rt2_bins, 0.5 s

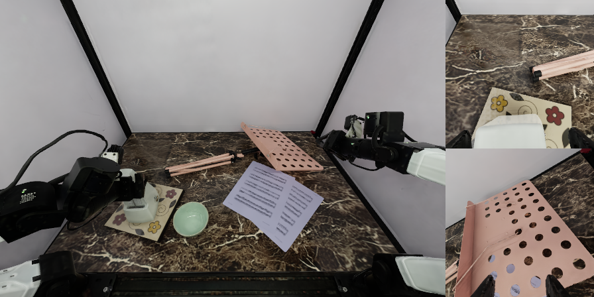R 383 -368 205, 83 19 -53, -13 -85 -51, 47. L 243 292 180, 83 1 -55, 1 -100 0, 85. Camera -86 1 580, 76 1 -65, 0 -100 -1

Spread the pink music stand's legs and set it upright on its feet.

0 128 128 128 128 128 128 132 135 121 176 136 128 116 27
